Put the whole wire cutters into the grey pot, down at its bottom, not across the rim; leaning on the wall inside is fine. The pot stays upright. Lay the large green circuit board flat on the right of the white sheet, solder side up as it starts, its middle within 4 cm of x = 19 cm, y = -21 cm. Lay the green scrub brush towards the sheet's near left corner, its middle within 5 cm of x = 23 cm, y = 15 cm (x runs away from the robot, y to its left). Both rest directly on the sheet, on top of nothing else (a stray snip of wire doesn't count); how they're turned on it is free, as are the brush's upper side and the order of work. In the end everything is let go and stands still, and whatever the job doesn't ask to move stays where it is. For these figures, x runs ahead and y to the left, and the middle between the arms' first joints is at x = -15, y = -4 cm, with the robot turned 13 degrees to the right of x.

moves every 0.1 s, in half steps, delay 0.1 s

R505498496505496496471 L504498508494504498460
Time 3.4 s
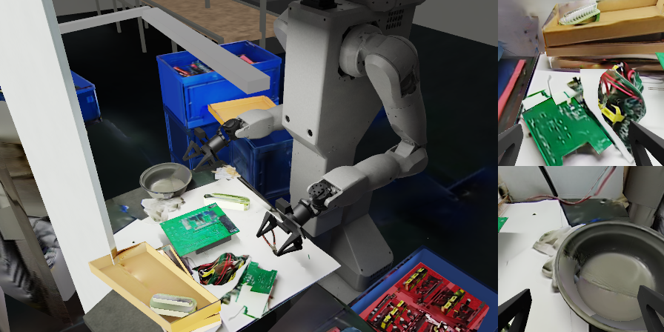C534 R441711558425540448444502583089e575695641 L508710454425539446442501581089e636695550

R511498491511492491471 L511500517488506499460
R519488479520482480484 L525500538473514497466
R526482472529474474500 L537504556463522495486
R528474466534468470500 L549504571453528491500
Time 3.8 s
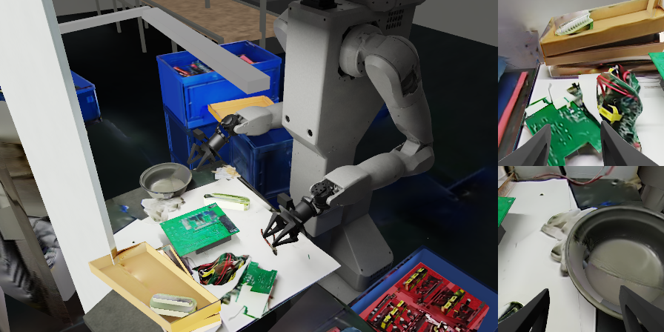C534 R445711555435555447437502578059e570696644 L510708459421531447448512584041e643692548

R525476476540468469500 L556504575449530490500
R523488477532474473500e142406721 L537504549470518495500
R552498465544464467500e094376703 L535506549471518493500
R576500450555452460500e042344674 L537494560456524495500
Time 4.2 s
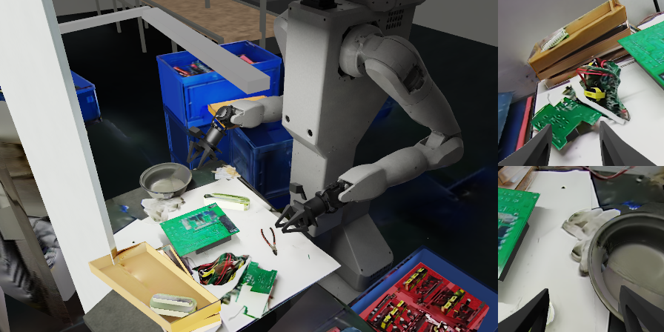C534 R446706549445562444430503572059e551697653 L518708470414520452463540584040e663681544

R607506425556442465500e044342630 L547494581445532492500e589430453
R635518412559434469500e058346588 L558506582449532490500e586424449
R662534404562426476500e081352546 L551510579449532490500
R679548400562422483500e107360506 L547510574448532492500
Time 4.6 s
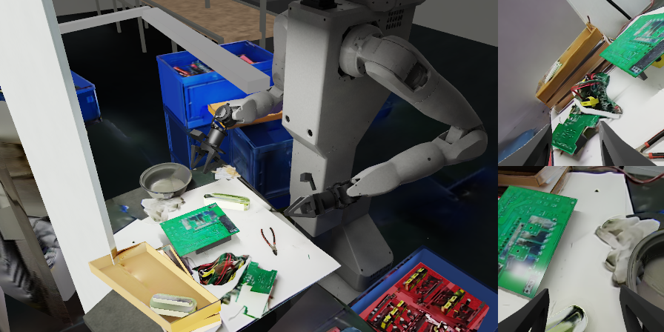C534 R453702535456564437422508562059e529695661 L526705484407507465480570568040e675670536

R693560397561420488500e132368465 L538524569448532492500
R706570389559416494500e154376429 L533532563448532492500e532462430
R717578382557414497500e172384390 L525550550449530490500e517480420
R727584372557410502500e186388354 L516558544445532492500
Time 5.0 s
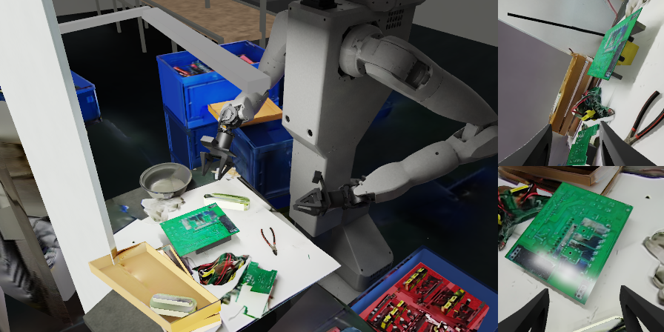C534 R466699521470567432412509547059e508692659 L533708497401501485495592539040e683662527

R736596361554404505500e203392322 L506566528450528493500
R744606350551400510500e220396293 L496566517456524495500e481516427
R741632350549396513500e231390276 L493548510469516496500e481514435
R738656351545392515500e244384260 L495532504479512496500
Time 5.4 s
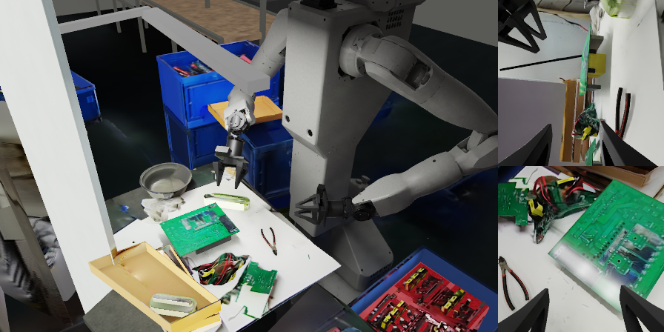C534 R480700508484570431406509531059e494690651 L534721504400504503504600507040e682663514

R724686361544390517500e256378257 L497514493488504499500
R712712369541390518500e271374252 L499506502
R689716385540396519500e289374261 L499502504e497496469
R668718403537402520500e310378273 L501504503e497494462
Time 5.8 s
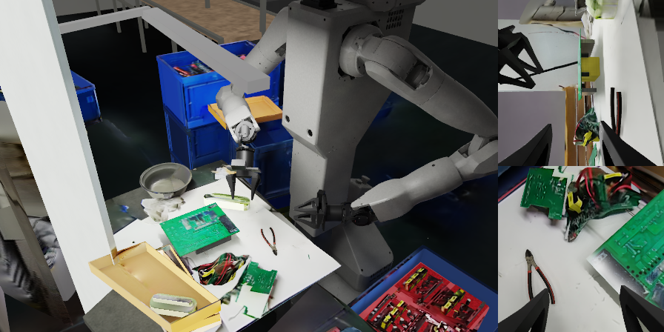C534 R493705498495573431402508515059e481686641 L534723504400504505504600500040e680663508

R639704424534412520500e333386296
R610686443532424521500e353394321 L498500492
R581664460529436522500e374404347
R554638473523446523500e395414373 L502502508
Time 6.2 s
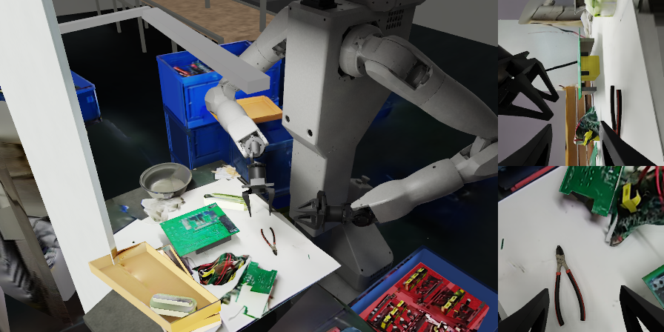C534 R507716490509576436400508496059e471681628 L534723503400505506505600499040e680663504

R532612485520458520500e414426398
R513586492515468517500e437440422
R499558494510480514500e456456447
R488528492503490509500e475474469
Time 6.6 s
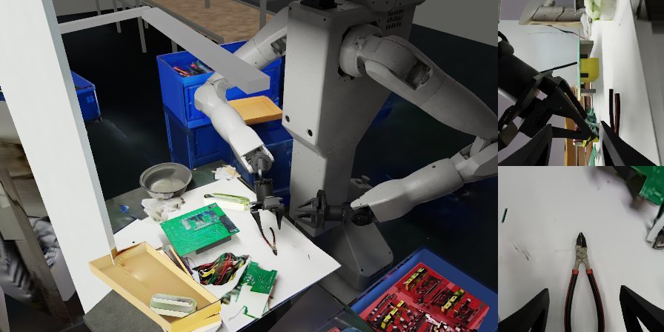C534 R514730488515582445403503478059e461674617 L534723504400505506505600499040e680663504

R491502492
R493496496
R503504502
R503506502
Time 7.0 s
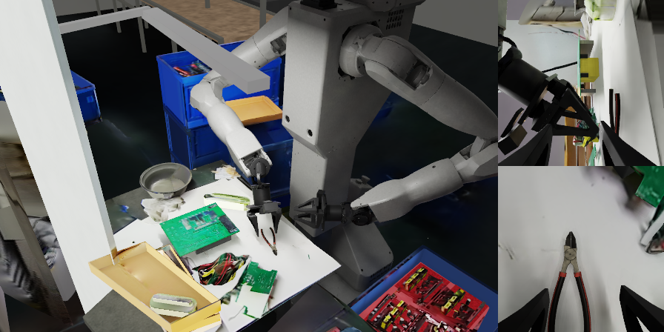C534 R511731486513583446403500476059e458671614 L534723504400505506505600499040e680663504

R502506501
R502504504
hold
hold
hold
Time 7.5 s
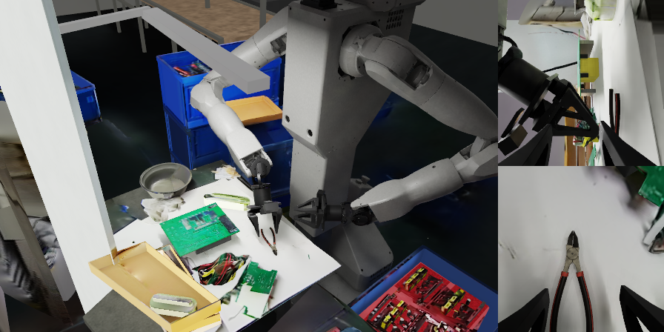C534 R512731487513583446403500475059e459671614 L534723504400505506505600499040e680663504

hold
R503506499
R507510500
R512512503
R513512502
R511510498500502500500
R511510498e499500490
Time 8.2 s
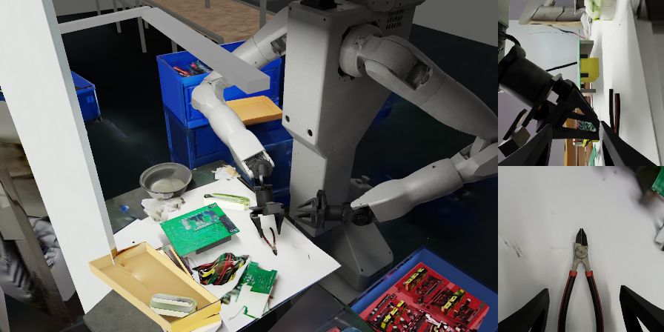C534 R514733487514583446403500475059e459672614 L534723504400505506505600499040e680663504

R510512499e498496489
R504514501
R494506494
R494506494
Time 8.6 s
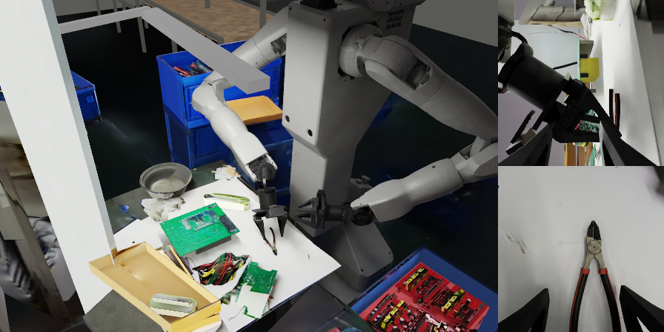C534 R516737488514583446403501476059e460673613 L534723504400505506505600499040e680663504

R501510496
R501508496
R501508498
R503510499
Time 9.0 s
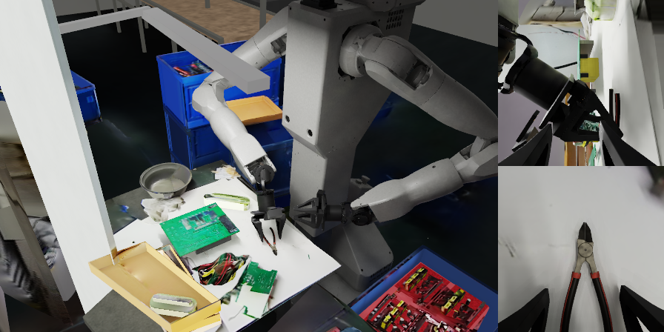C534 R515738487513583446403500476059e460673613 L534723504400505506505600499040e680663504

R502512497
R499512497
R500500500
R500500500
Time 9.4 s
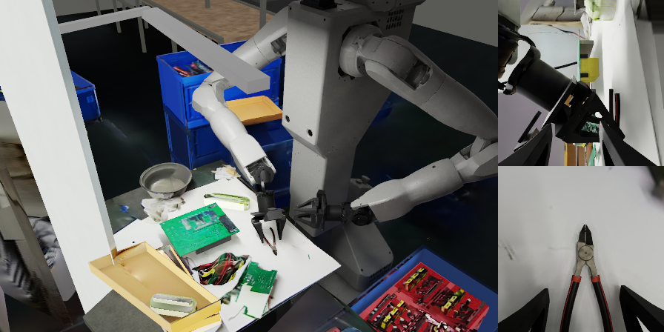C534 R515739487514582445403500476059e460673612 L534723504400505506505600499040e680663504

hold
hold
R500500500500500500460
R500500500500500500460
R500502500500500500460
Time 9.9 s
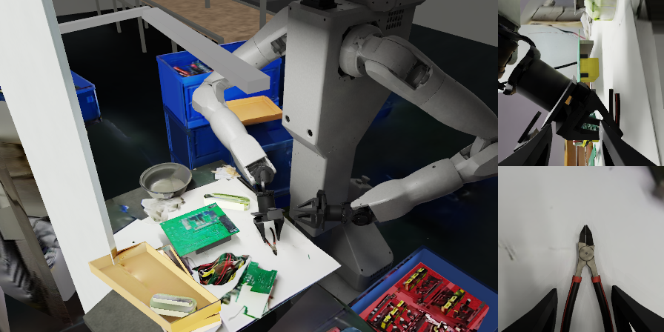C534 R515739487514582445403500476041e460673612 L534723504400505506505600499040e680663504

R500500500500500500465
R500500500500500500465
R500500500500500500465
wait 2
R500484500
R500468500
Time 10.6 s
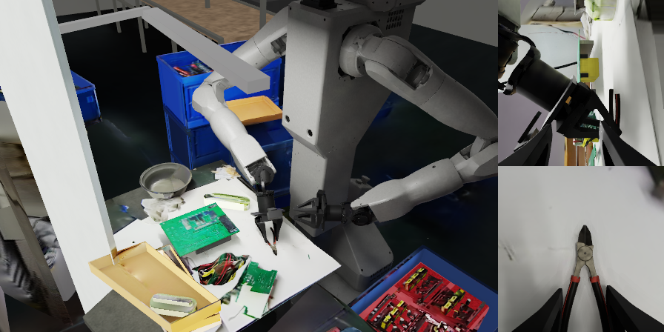C534 R515739487513582445403500476036e460672612 L534723504400505506505600499040e680663504

R489432509500498500490
R480394513498494499490
R445384526498494503490
R422392535498494503490
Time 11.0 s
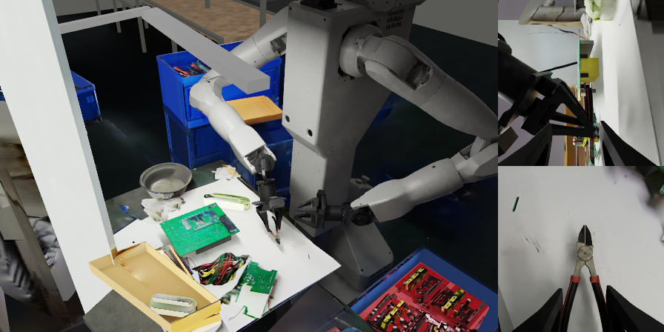C534 R515726490517583447404502472036e456668615 L534723504400505506505600499040e680663504

R403436560501492503490
R384472577501492503490
R367492585499494504490e461410609
R363496591499496504490e477418614
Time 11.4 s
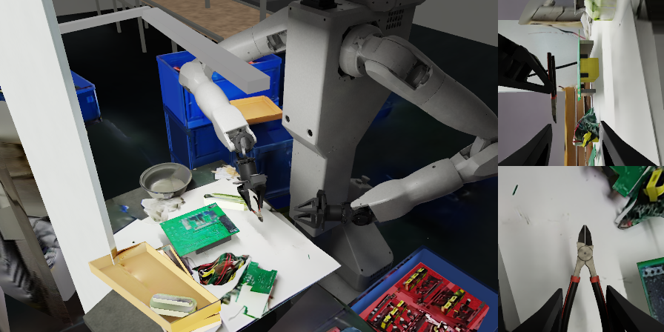C534 R499714500520583448406501465036e447653628 L534723504400505506505600499040e680663504

R362494593501496503490e491428614
R362496596502494504490e502436612
R359496596501494503490e510444608
R357496592499496504490e519450599
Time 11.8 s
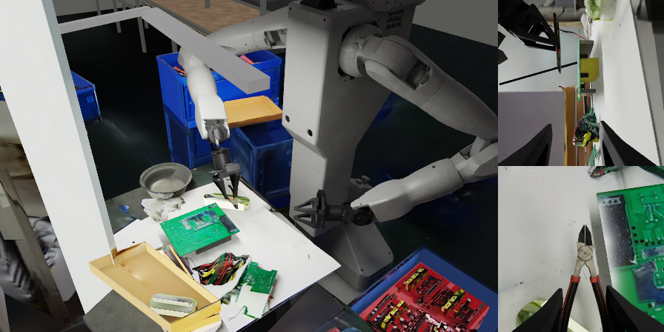C534 R479715517524583450409502459036e445641647 L534723504400505506505600499040e680663504

R363496591499496504490
R374496589501496503490
R375492583501494503490
R377494581501494503490e524482554
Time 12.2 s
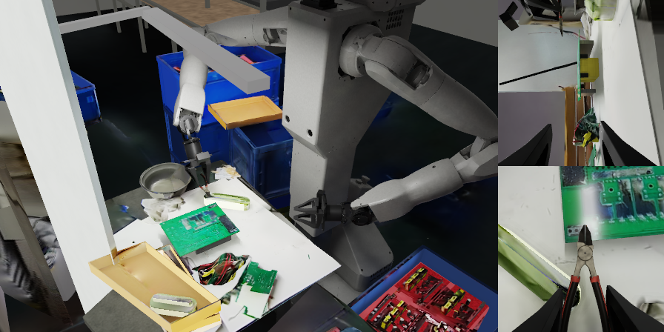C534 R454715534526584452411502454036e448633662 L534723504400505506505600499040e680663504

R377498581499496504490e525494545
R384510588501494503490
R400534592506494499490
R408536578503496499490
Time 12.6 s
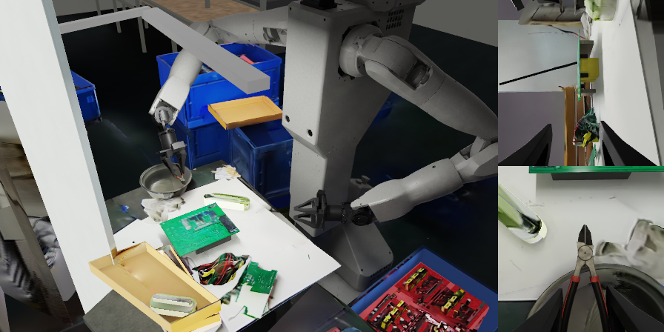C534 R431715549527584453414500449036e451630669 L534723504400505506505600499040e680663504

R433524547
R458518527499498502490
R486508510
hold
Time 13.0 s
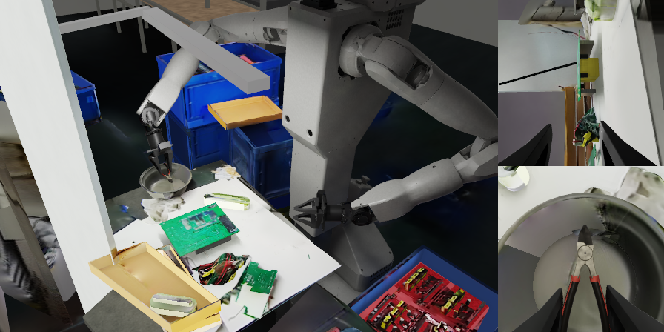C534 R418721559527585454414500449036e451629671 L534723504400505506505600499040e680663504

R502496497
R503496495
R504498498
hold
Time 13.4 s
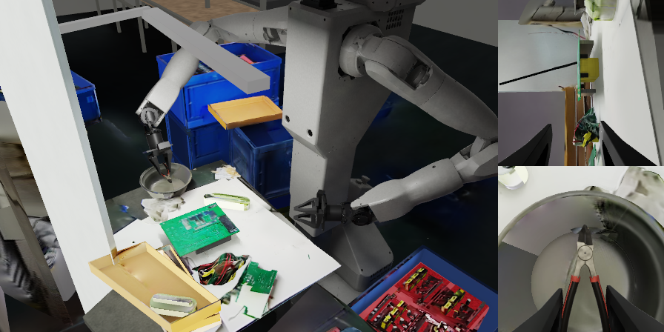C534 R418721559528585454415500448036e451629670 L534723504400505506505600499040e680663504

hold
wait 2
R500510500
R501520498
R505540496
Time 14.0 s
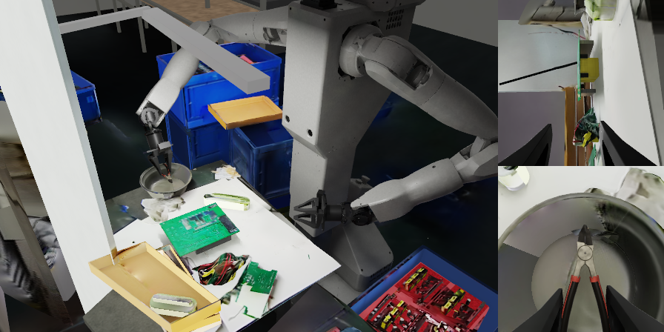C534 R418721559528584454415500447036e451630670 L534723504400505506505600499040e680663504

R505556496502500501490
R506562499
R504560498
R498546499e504532486
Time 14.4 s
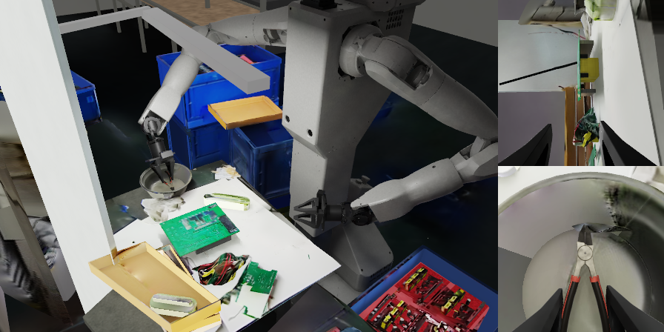C534 R420731559528585455415500447036e451634667 L534723504400505506505600499040e680663504

R498534499e507528490
R502520501
R503512502
hold
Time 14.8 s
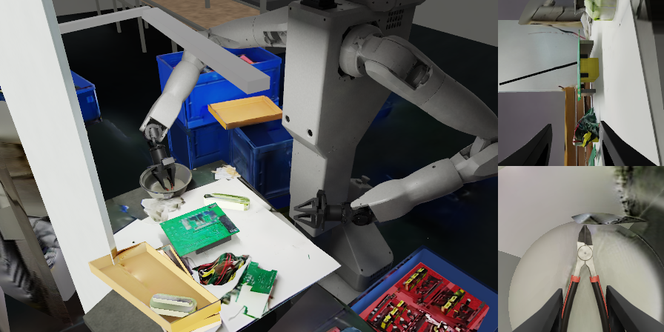C534 R420737559528585455415500447036e452638665 L534723504400505506505600499040e680663504

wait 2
R498500499500500500527 L488500499
R499500502500500500527 L476500501
R499486502500500500524 L443500503
R500472500500500500506 L417502502e447558489
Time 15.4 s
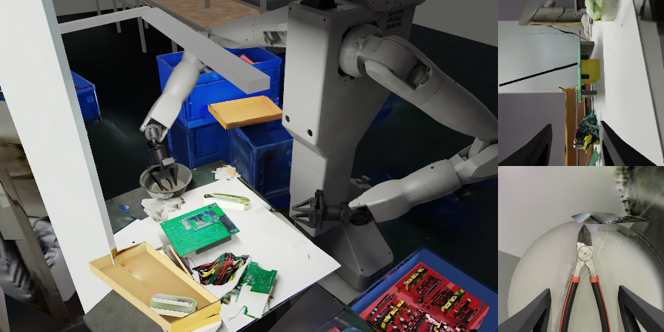C534 R420738558528585455415500447058e452638666 L531723505400505506505600499040e678665503

R499434502502496501500 L391498502502500504500e428574493
R495402504501494503500 L380496497
R486426503 L413496490e440558508
R492436502501490506500 L405494502e433560513
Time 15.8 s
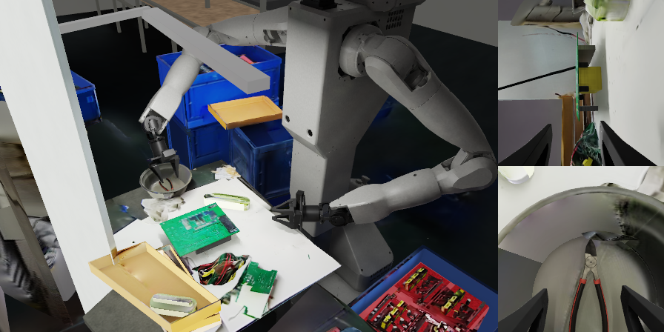C534 R421725558530585456417500444061e451633668 L513724505400505506505600500040e666677503

R511436502506478506500 L400502510501500503500
R517456499505482503500 L425502505
R537474481501482506500 L425490498
R568490473503476507500e500512493 L421496503
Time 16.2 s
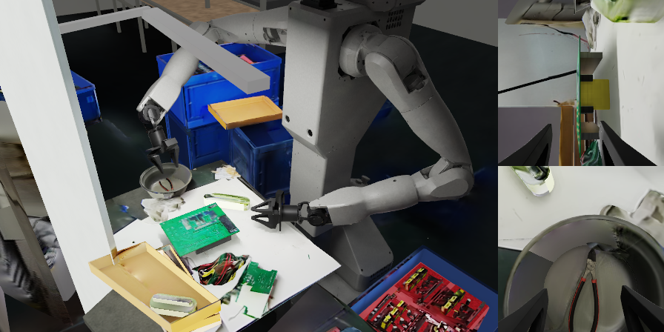C534 R423715557532587462424499435061e450630669 L497724506400503505503600501040e654687506

R606492460506468506500e498522484 L432506505
R630504452507462504500 L447492503
R634506447506460506500 L477494502
R628502448506462506500 L496502502
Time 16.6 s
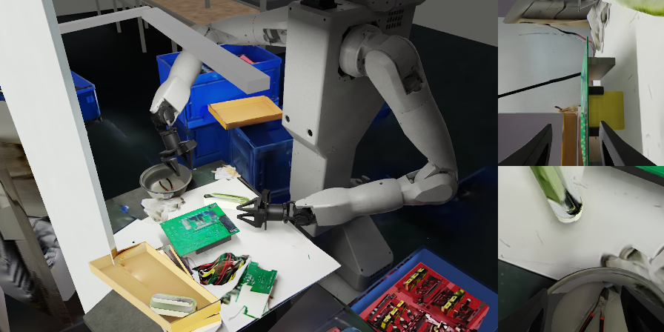C534 R441714550533590472440497420061e449633665 L485723506400502505502600501040e645693507

R621506448506462506500 L501506506
R614510448504462508500 L501504506
R598530454503464507500e493550435 L501504506
R584548464504468505500e500556438 L502504504
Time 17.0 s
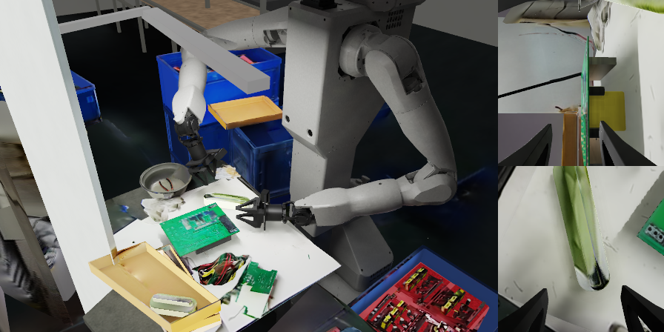C534 R464717541534593485463499407061e446638654 L485723506400502505502600500040e644693507

R559552479503478502500 L502504504
R539544492504486501500 L503502502
R514518497503494499500 L502502501
R498504499
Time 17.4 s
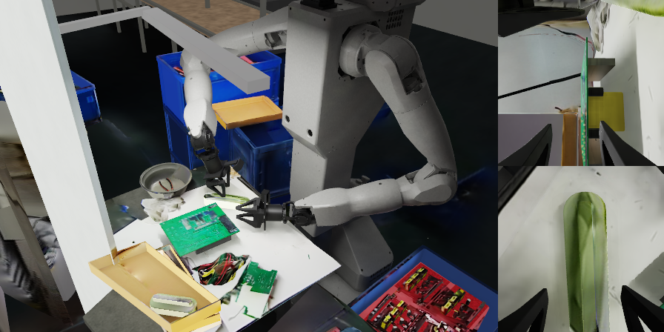C534 R476726537534594492477500403061e446646645 L485724506400502506502600500040e644693507

R496498499
R494498501
R496498502
R496498502
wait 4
R500512500499496502500 L488502499501500503500
R499522497499494502500 L476504496
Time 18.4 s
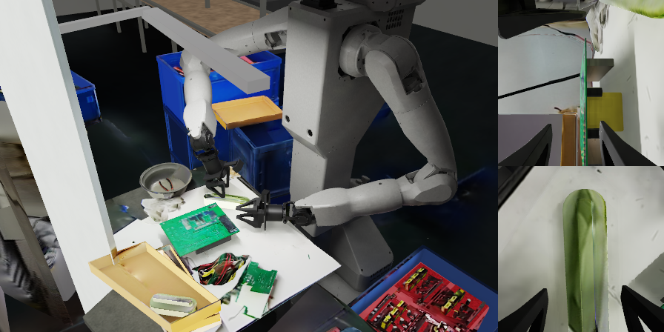C534 R475726537534594493478500402061e446646645 L485724506400503506503600500040e644693507

R506540494500494500500 L462506492
R517554492500494500500 L453496488498500503500
R522550493e519540489 L453492488
R523540498e521538494 L458492491
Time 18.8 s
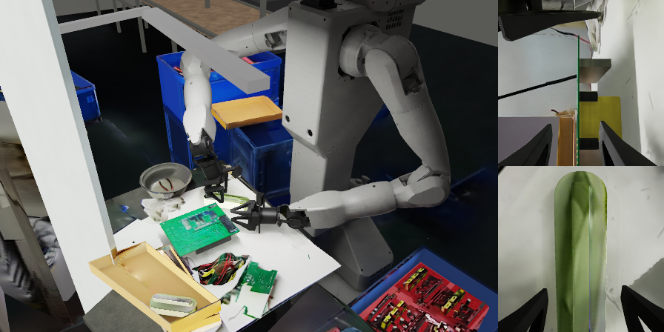C534 R474733536532594493481499402061e447649643 L479726505400502506502600500040e639696507

R519524501 L465496491
R511510502 L470496495
R504502498 L482496495
R502500497 L491498499
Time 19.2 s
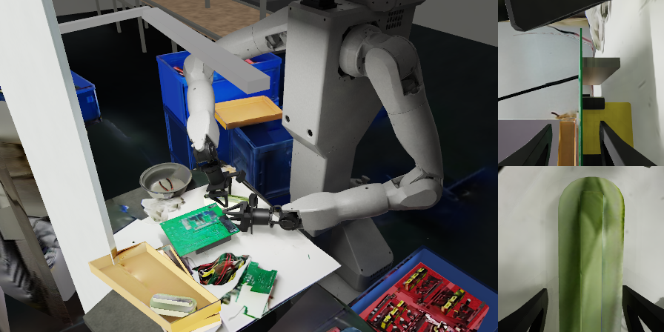C534 R477737536534594494482501402061e449653642 L474726504400502506502600500040e633698507

L494498498
L495496497
L497496498
L497496498
L497496498
L497496498
L497498498
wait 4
R500500500500500500460 L500500500500500500460
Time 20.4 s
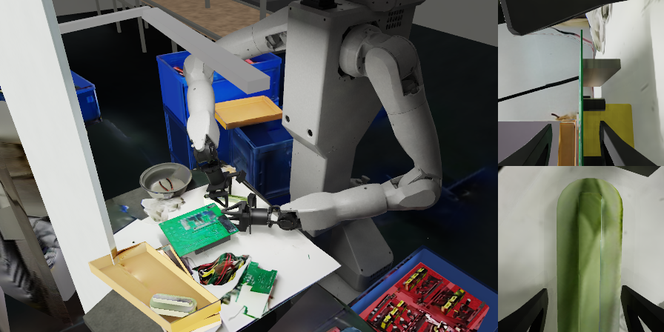C534 R477737536533594494482500402061e449653642 L473726504400502506502600500040e633698507

R500500500500500500460 L500500500500500500460
R500500500500500500460 L500500500500500500476
R500500500500500500463
R500500500500500500463
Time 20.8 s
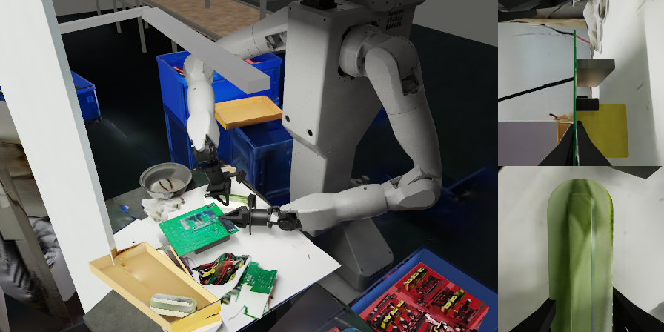C534 R477737536533594494482500402038e449653642 L473727504400502506502600500002e632698507

R500500500500500500463
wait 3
R494488506
R489474512
R482436517
R476404522500502500490
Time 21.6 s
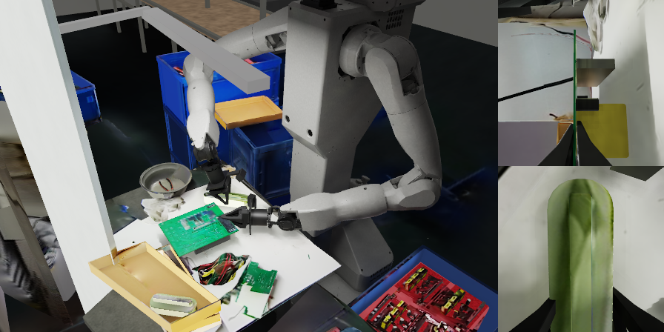C534 R477734537534594495483500402038e449651644 L473726504400502506502600500002e632698507

R476376515497506501490
R480366508499506502490e491458535
R497374491500506500490e491472511
R512390472
